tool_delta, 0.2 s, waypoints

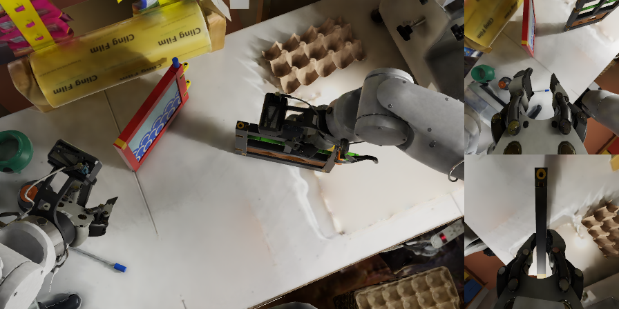R 112 912 325, -48 87 11, 21 -1 98, 19. L -214 808 183, 29 76 57, 89 1 -46, 32. Camera 1063, 0 95 30, 100 0 0

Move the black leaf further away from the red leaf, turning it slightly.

R499499501500500500514 L500500500500500500501
